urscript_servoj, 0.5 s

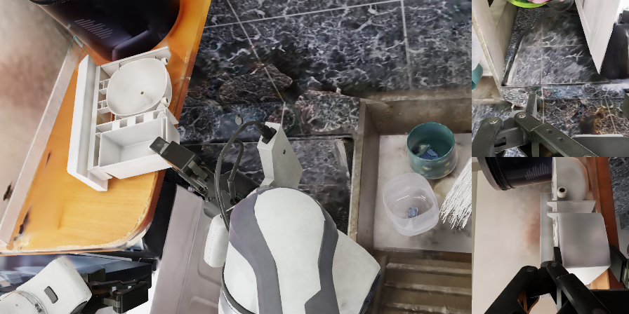R joints 12 -34 22 -147 137 137 140, 411 171 706, 50 87 4, -2 6 -100, 52. L joints 2 -89 10 -167 9 105 3, 241 274 589, 46 1 -89, 1 100 2, 88. Camera 165 -197 1218, 39 41 -83, 17 -91 -37
servoj([0.2136, -0.5859, 0.3920, -2.5723, 2.3994, 2.3859, 2.4506]) # right
rq_move(106) # right
servoj([0.0264, -1.5580, 0.1729, -2.9087, 0.1605, 1.8365, 0.0599]) # left
rq_move(2) # left

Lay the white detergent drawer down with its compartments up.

servoj([0.2128, -0.5804, 0.3923, -2.5637, 2.3870, 2.3935, 2.4484]) # right
rq_move(223) # right
rq_move(0) # left
